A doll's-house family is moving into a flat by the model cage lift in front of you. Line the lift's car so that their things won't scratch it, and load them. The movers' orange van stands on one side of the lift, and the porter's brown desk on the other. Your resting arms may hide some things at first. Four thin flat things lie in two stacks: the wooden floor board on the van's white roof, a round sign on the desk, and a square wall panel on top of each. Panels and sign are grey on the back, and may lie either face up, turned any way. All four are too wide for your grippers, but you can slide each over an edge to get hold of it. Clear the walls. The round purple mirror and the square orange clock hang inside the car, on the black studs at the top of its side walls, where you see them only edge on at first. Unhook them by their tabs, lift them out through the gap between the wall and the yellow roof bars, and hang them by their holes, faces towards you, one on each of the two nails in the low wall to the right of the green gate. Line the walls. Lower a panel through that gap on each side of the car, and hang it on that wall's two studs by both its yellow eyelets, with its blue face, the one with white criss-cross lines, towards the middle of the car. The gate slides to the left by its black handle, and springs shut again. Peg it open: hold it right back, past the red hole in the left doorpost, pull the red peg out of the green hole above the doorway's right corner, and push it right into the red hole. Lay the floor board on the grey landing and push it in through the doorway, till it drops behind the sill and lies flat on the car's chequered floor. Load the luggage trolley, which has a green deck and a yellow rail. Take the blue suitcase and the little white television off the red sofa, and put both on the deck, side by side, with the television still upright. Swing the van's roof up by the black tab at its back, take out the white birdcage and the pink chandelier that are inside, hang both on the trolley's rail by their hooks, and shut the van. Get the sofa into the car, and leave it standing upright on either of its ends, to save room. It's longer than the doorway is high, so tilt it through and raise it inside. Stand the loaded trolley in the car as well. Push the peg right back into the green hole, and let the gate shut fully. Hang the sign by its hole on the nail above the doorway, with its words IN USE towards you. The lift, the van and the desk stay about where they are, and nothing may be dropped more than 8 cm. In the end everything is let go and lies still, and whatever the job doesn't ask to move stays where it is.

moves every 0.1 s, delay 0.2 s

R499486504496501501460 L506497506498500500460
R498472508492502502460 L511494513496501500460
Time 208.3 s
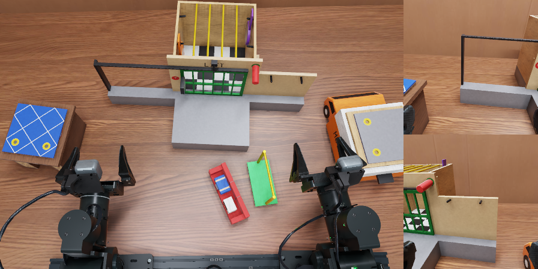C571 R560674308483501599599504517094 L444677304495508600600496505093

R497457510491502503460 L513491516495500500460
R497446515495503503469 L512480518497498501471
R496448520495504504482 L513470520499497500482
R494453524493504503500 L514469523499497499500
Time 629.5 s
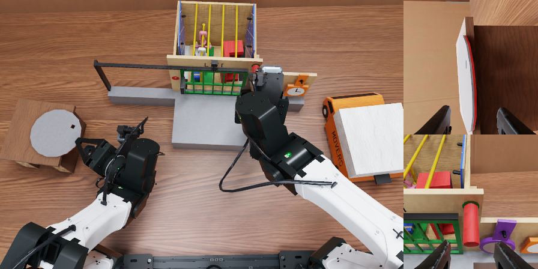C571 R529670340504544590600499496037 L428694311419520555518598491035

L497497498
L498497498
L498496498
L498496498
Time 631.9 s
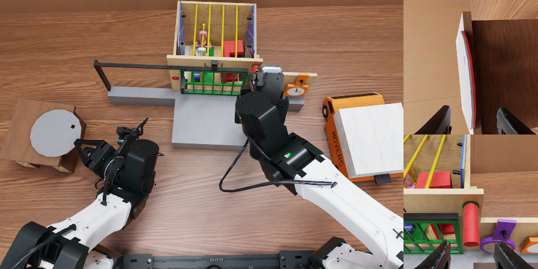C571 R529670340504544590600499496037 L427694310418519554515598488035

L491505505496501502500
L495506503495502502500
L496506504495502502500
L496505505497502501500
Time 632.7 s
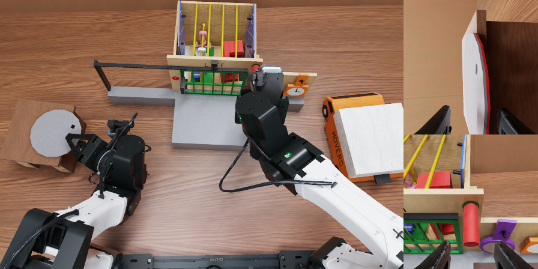C571 R529670340504544590600499496037 L422693314416516552516599494035

L498505504497503500500
L501504502497503500500
L502503502498503500500
L502502502
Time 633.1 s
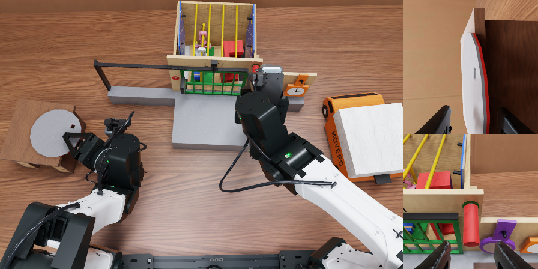C571 R529670340504544590600499496037 L420694314416517551516599493035

L501502501
L501502501
L501502501
L502502502
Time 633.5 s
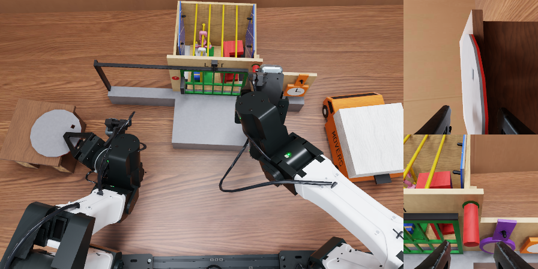C571 R529670340504544590600499496037 L420694315416517552515599492035

L502501502
L501501501
L501501501
L502501501
L502501502
L502501502
L501501501
L502501502
L502501502
L502501502
L501501501
L501501501
L501501501
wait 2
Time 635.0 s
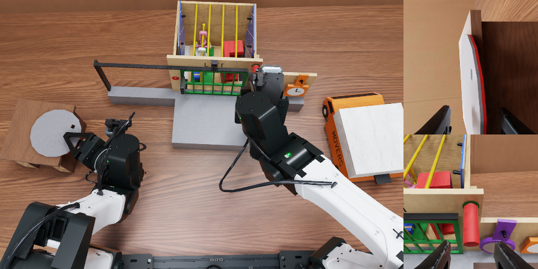C571 R529670340504544590600499496037 L420694315416517552515598492035

hold
hold
hold
hold
hold
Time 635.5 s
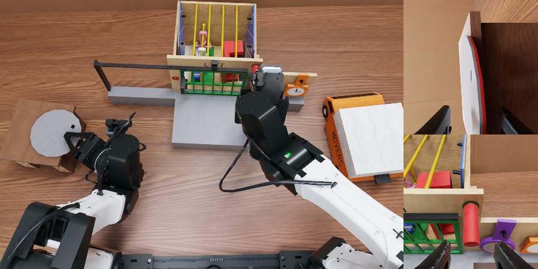C571 R529670340504544590600499496037 L420694315417517553515598492035

hold
R496497488503495501523 L500495500500500500472
R492493475506491502523 L499489500500500500472
R488490464509486502510 L499485501501500500481
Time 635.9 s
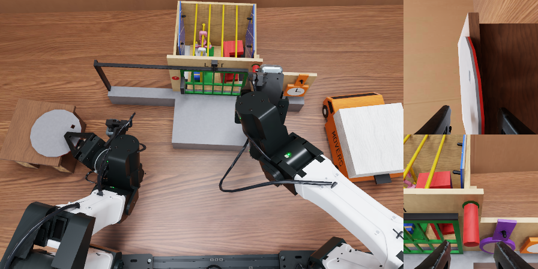C571 R529670339503544590600500497043 L421695315417518553515598491028

R485489462511484501500 L499482503503500499494
R489496474507488499500 L500489504
R489499477506487497500 L500495503
R487498476508485498500 L501496504
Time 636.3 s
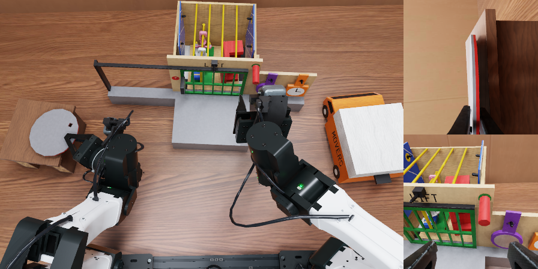C571 R526665329490533594599505509059 L420691314417517553515599492004

R485496475510482498500 L501483503
R485495478511481498500 L501469503
R485498482510480497500 L506461505500505495497
R484499483510479496500 L512457508502508491498
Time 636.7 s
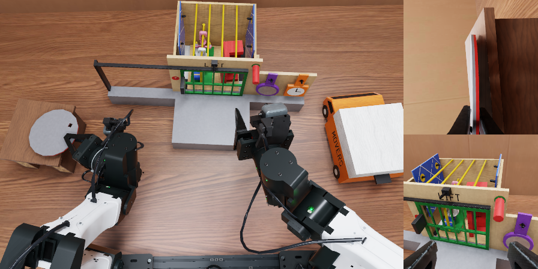C571 R523662322479523595598506521059 L420691314417518553515598489004

R486502489507484496500 L519459511504512486498
R489504494503490496500 L524466513504515482498
R494506498501494496500 L527471513502517480498
R496505500500496497500 L529473513501518479498
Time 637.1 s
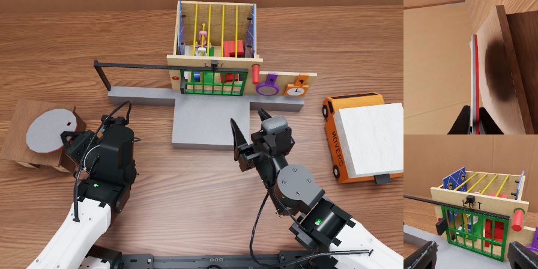C571 R520660316462511592592503538059 L422682313423530556518595474004

R497505500500497497500 L531472513501519479498
R499505501 L531473513500519479498
R499505501 L532473512498519479498
R499505501 L531473510497519480498
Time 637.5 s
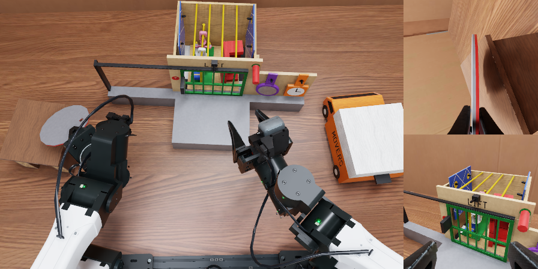C571 R519660316459511591591502541059 L429678314440547565528588462004

R499505501 L533474510497519479498
R500505501 L534475510496520480498
R499505501 L537478511495520480498
R499504501 L539481512493520481498
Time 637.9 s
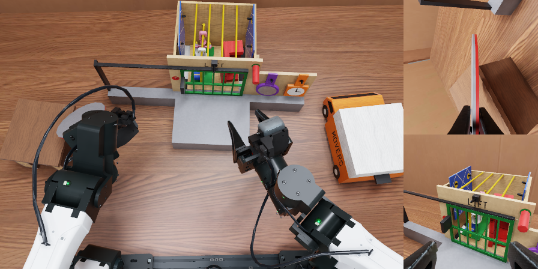C571 R519660316459511591591501541059 L437673315462563568537577449004

R500503501 L542484512492520480498
R500503501 L544485512492520480498
R500503501 L547486513492519479498
R499503501 L549488513492518479498
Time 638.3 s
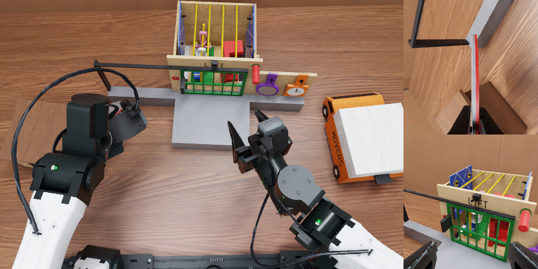C571 R518660316459511590591501541059 L447671317487576564540563434004

R500503501 L549489514492517479498
R500503501 L551489512491517478498
R500503501 L551488512490517478498
R499503500 L552488511490517478498
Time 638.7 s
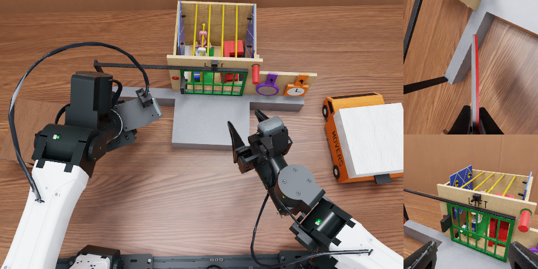C571 R518660316459511590591500542059 L459671321511584554539546420004

R499503500 L553487511491517478498
R500503501 L554487509490517477498
R499503501 L555487509490518477498
R499502500 L555487509490518477498
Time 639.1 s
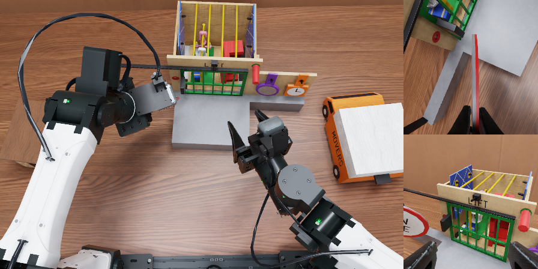C571 R519660316458511590591500542059 L471672326534586539535527410004

R499503500 L555487508490518477498
R499503500 L553486506490518477498
R499503500 L541485503494514482498
R499502501 L536484505496512484498
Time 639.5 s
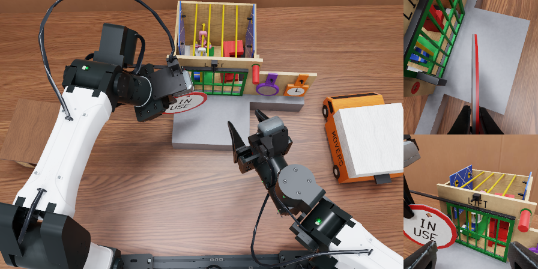C571 R519660316458511590591500542059 L485672330555581521525508404004

R499502501 L532484506496511486498
R499502501 L527486506497509488498
R499502500 L521489507499507491498
R499502500 L515488508500505494498
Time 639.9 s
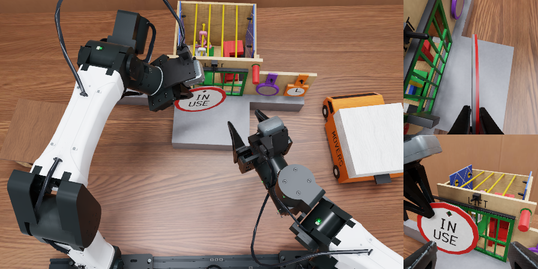C571 R519660316458511590591500542059 L492672333565575511518499402004

L513487510501505495498
L512489506501504495498
L511491505501504496498
L510490505501503496498
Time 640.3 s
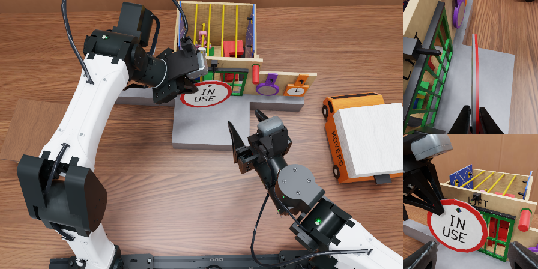C571 R519661316458511590591500542059 L495671336568573507515496401004

L509491507501503496498
L509491507501503496498
L508492507501503496498
L508491504501503496498
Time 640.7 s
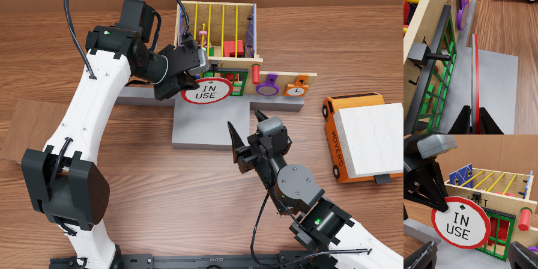C571 R518661316459512590591500542059 L496672339569572507514496401004

L508491501501503497498
L508490500501503497498
L508490500501502497498
L507491500501502497498
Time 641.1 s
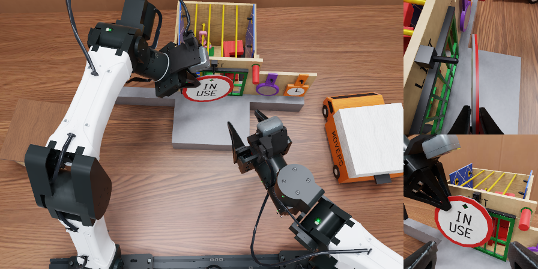C571 R518661316458512590591500542059 L496672340569572506513496401004

L507492500500502497498
L507492500500502497498
L507492500500502497498
L507491500500502497498
L507491500501502497498
L506493500501502497498
L506494499500502497498
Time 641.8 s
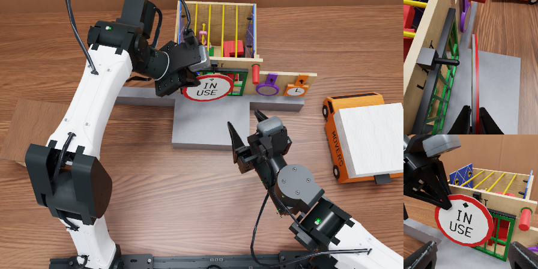C571 R518661316458512590591500542059 L496671340569572506513496401004

L506494499500502497498
L505494499501502497498
L505494499501502497498
L505494499501502497498
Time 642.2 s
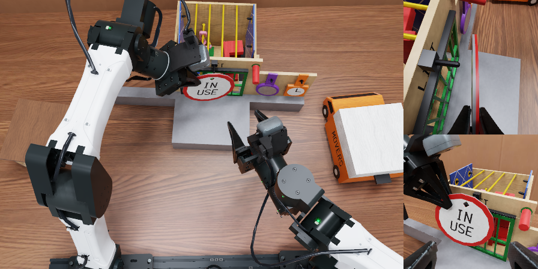C571 R518661316458512590591500542059 L496671340570571506513496401004

L505494499
L505494499
L505495499
L505495499
L505495499
L505495499
L505495499
L504495499
L503496500
L503497500
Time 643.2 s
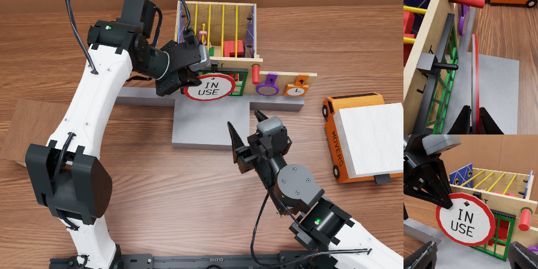C571 R518661316458512590591500542059 L497671340571571506512496401004

L502497500
L502497501
L502497503
L502497506
L502498508
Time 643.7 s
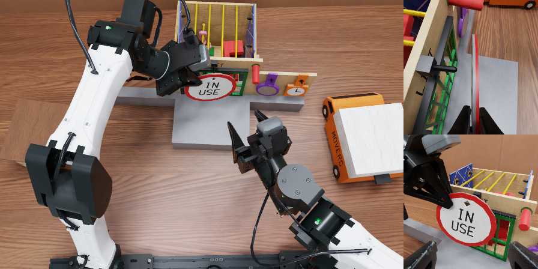C571 R518661316458512590591500542059 L497670340571570505512496401004

L502500508
L501500505
L500500502
hold
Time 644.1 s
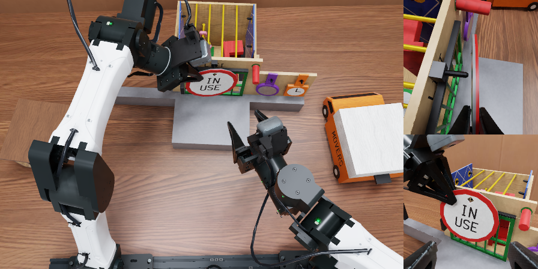C571 R518661316458512590591500542059 L498670342572569506511497401004

hold
hold
hold
hold
hold
